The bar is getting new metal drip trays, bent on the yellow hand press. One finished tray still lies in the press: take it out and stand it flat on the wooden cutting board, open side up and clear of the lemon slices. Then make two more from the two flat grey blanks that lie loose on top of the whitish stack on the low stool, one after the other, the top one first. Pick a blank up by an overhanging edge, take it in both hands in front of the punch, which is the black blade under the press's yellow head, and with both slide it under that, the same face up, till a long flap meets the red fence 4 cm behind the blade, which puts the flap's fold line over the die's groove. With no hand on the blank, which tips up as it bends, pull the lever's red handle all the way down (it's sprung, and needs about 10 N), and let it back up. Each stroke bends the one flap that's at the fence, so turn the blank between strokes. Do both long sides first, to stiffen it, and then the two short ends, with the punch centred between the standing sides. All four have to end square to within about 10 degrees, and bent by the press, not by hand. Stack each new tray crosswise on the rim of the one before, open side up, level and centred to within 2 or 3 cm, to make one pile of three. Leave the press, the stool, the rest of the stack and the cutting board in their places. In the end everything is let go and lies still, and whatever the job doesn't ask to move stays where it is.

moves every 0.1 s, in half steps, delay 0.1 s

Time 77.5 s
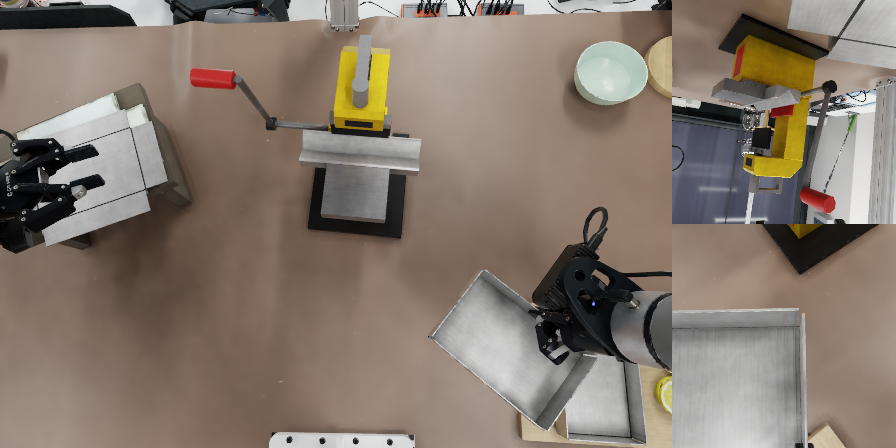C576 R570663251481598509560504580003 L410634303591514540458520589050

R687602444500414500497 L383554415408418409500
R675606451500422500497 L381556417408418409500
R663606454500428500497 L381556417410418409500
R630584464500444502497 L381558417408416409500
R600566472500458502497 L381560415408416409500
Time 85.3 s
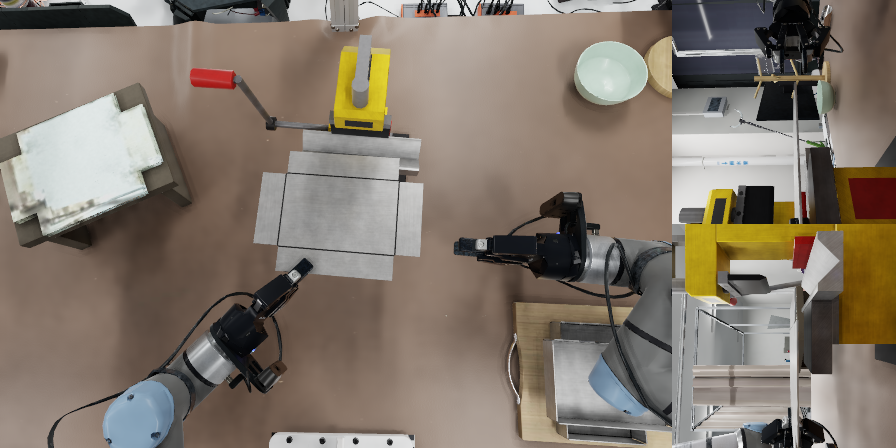C576 R541666278401500512500600500032 L484666273572496569502600504004

L522500495
L512500495
L506500496
L504500496
hold
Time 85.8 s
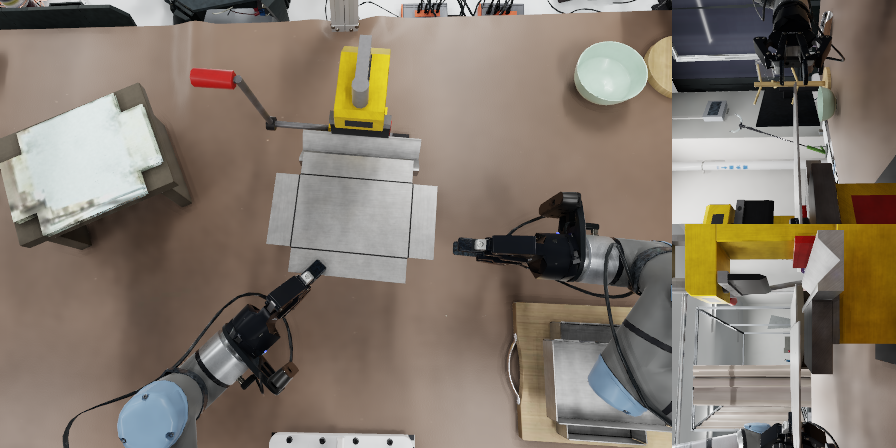C576 R541666278401500511500600500032 L488666272573496569502600504004

hold
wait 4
R488500503
R474500504
R450500505
R428502508
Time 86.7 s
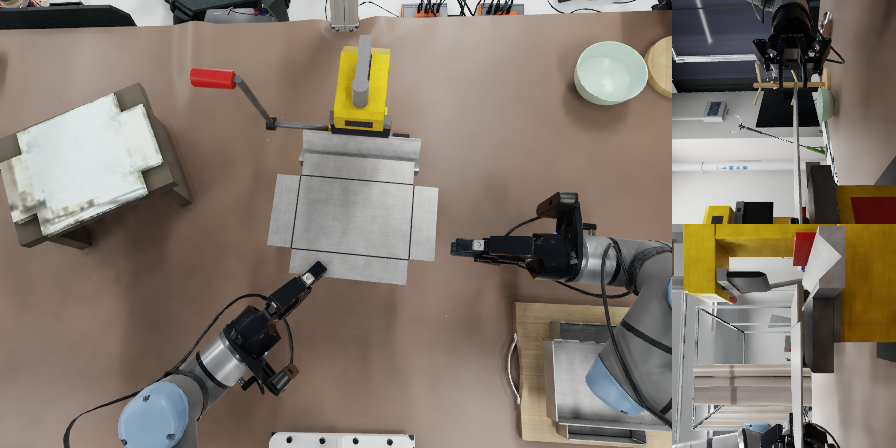C576 R540666278401500511500600500032 L488666272573496569502600504004

R420500509
R420500509
R438500506
R456500505
R476502503500500500468
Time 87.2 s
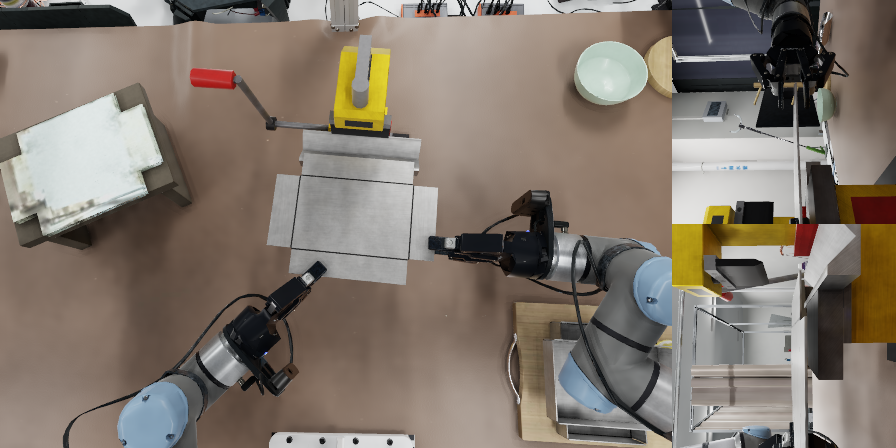C576 R528666279401500511500600500032 L488666272573496569502600504004

R488502503500500500468
R496502502500500500468
hold
R500500500500500500477
R500500500500500500493
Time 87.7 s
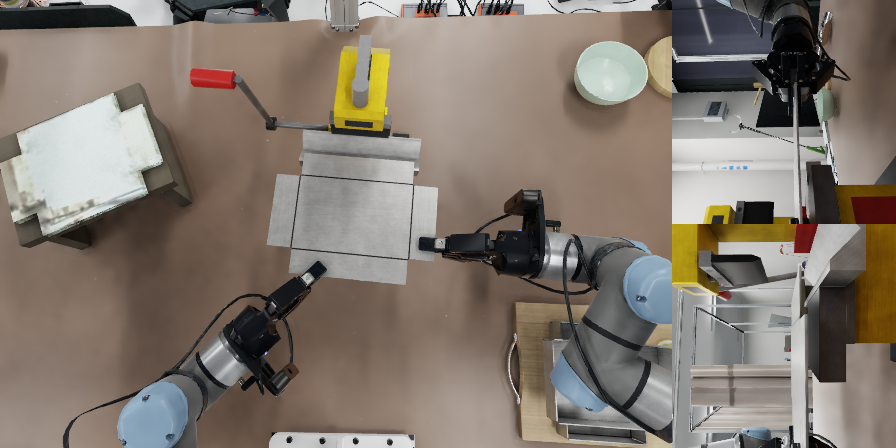C576 R527666279401500511500600500005 L488666272573496569502600504004

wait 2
R501504510 L501504512
R503506520 L501508522
R504512540 L504514540
R505516556500502498497 L505518556498502498496
R506518566 L506520566
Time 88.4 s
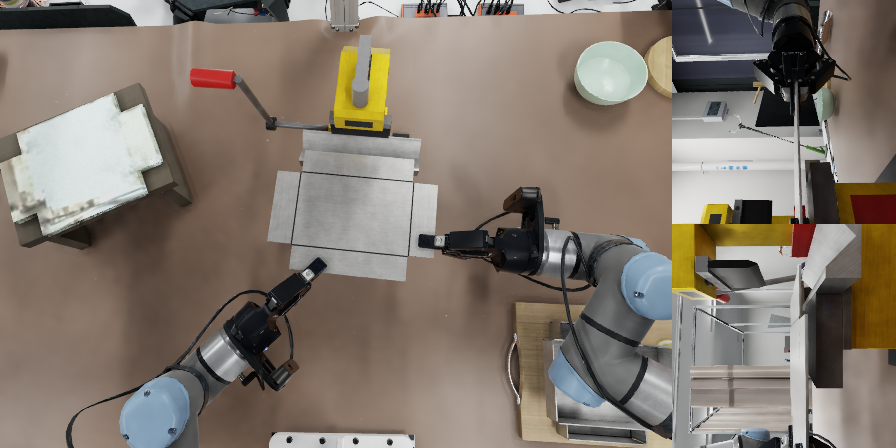C576 R527667281401500511500600500003 L488666274573496569502600504004

R506520572 L506522572
R508516570 L508518568
R508514564 L508514562
R507508552 L507510548
R506504540 L506506536
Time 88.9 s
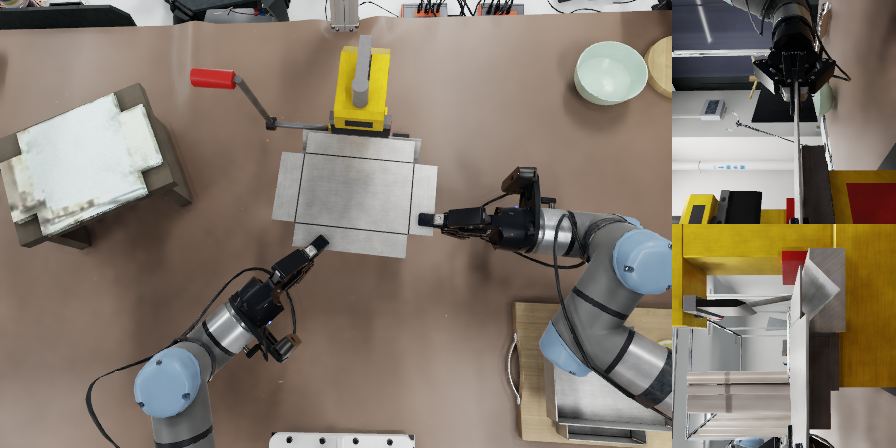C576 R528670291401501512501600500003 L489669284573496568503600503004

R504502526 L505504524
R503500516 L505502514
R503498510 L502500508
R502498506 L502500504
R502498504
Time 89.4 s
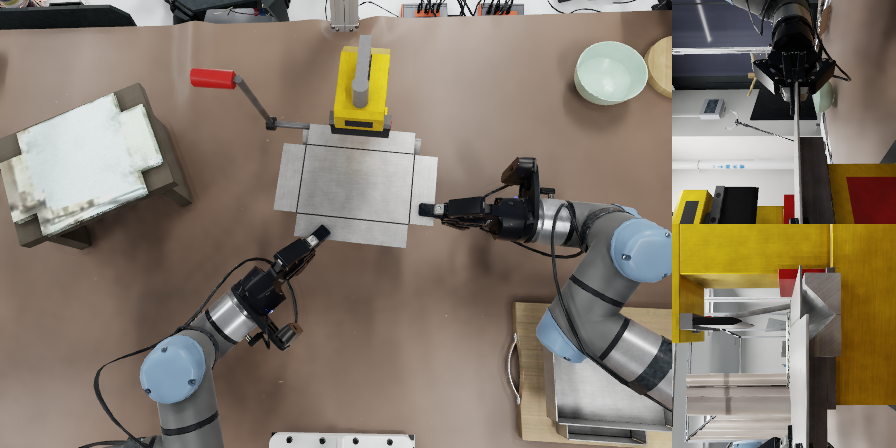C576 R528671295401501512501600500003 L489670288573496568503600503004

R502498504
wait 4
R498498502498500500529 L500500502500500500529
R498498502498500500529 L500500502500500500529
R516498499498500500529 L487500481500500500529
R534498498500500500529 L474500462500498500529
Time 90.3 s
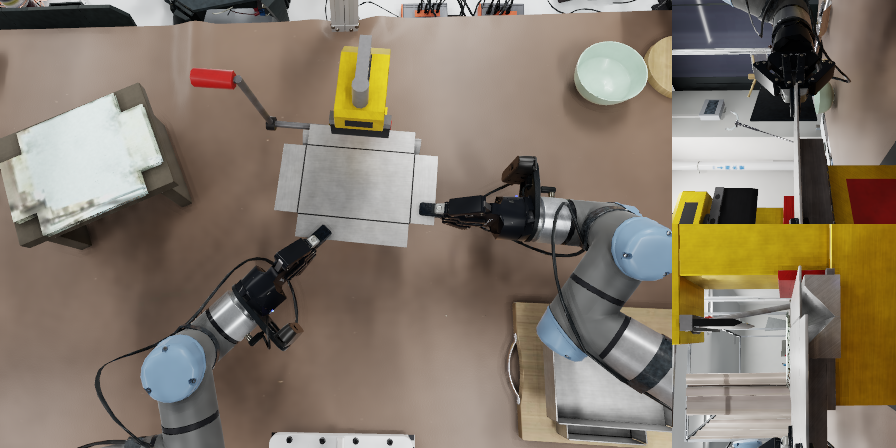C576 R528671295401501512501600499006 L489670288573496568503600503008

R560494490492496500522 L447498427504502504518
R581490485484490501506 L426498400508504507500
R575478487462478498500 L411476419532514524524
R564468490442466496500 L401454448552524539524
R542458495419454485500 L398422502584540561524
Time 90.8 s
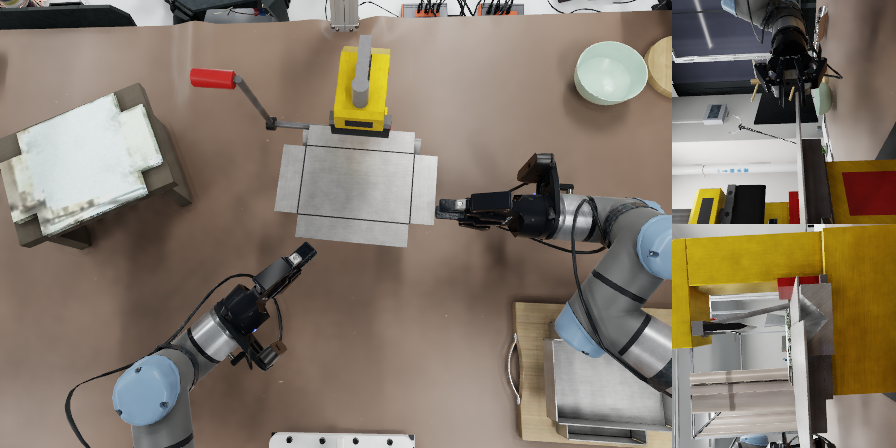C576 R536669294400501508501600492032 L482669279575495566500600508032

R522452503402446476500 L397396550609550579524
R507448510397444460500 L395378583626558590512
R499448516397444446500 L392370599636564598500
R493452522404452430500 L388370603640564602500
R492456529411456419500 L386370605640566602500
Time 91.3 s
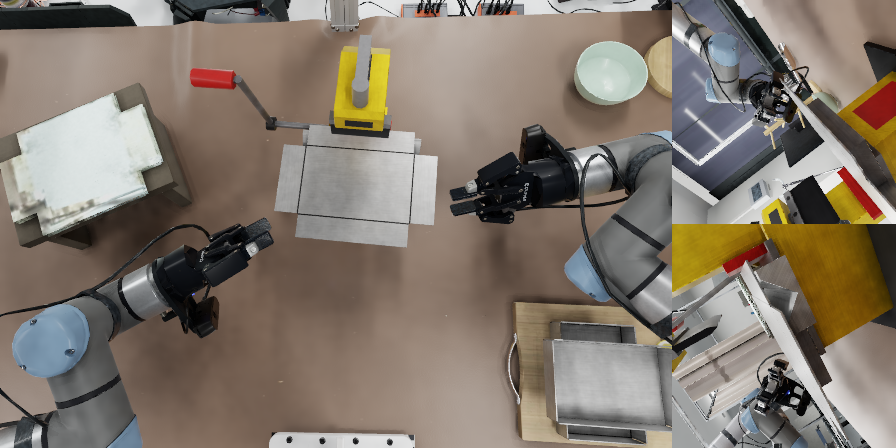C576 R539661295403511477521583449032 L467653287591498542473573562056

R488462535422468407500 L386372607640566602500
R486466541432476398500 L386370607638566600500
R481472547445490389500 L387374613632564596500
R479474553457500382500 L387376617626564594500
R479480551469506392500 L402398628591556575500
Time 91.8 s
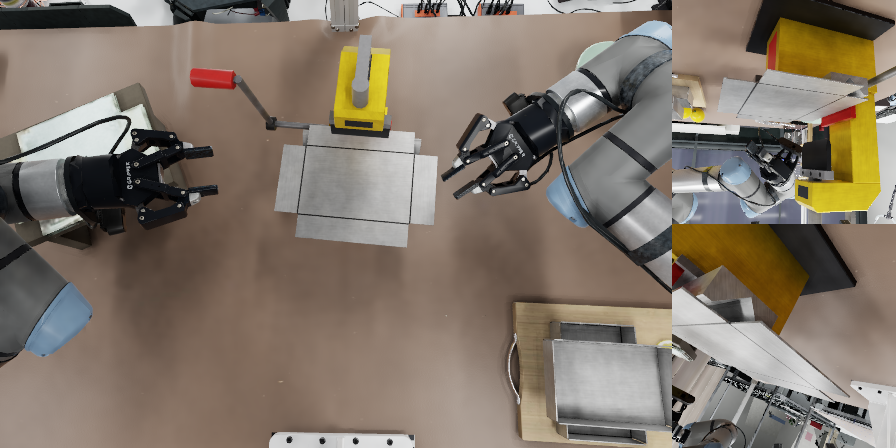C576 R537655300422539451562537430032 L451634304594528518482496598056

R483484545482514409500 L428426599559540552500
R481486545491524410500 L442444606528532536500
R477490551501538412500 L463470610493522516500
R472494560510552405500 L476490626466514504500
R464500570520574405500 L503508612460508498500
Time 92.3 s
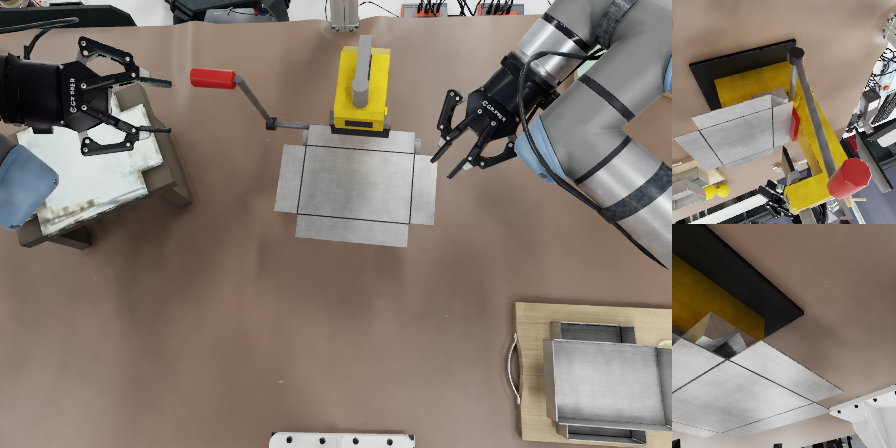C576 R534653306445566449566497425032 L441623321587548509509466594056

R457502581528590404500 L524522595460506496500
R451508585535608414500 L550536559474502498500
R447512587540620425500 L570544532484502499500
R451512579539614444500 L573544512492500500500
R456512569538606460500 L572544500
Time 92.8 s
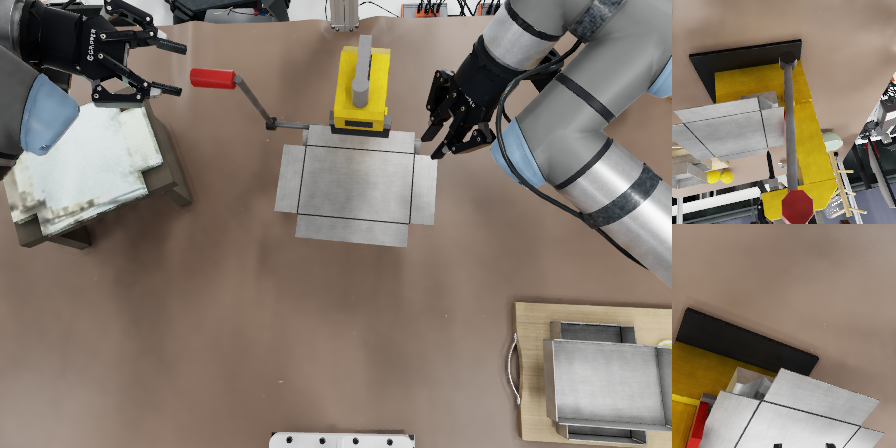C576 R531654316465590474530484406032 L445625334588548499511482598056

R465508550529580476500 L552532497498500500482
R476504530519552489500 L536524496500500500482
R485504513510528495500 L520516497500500500482
R492504502504514498500 L512510497
R496504498 L506508498500500500494
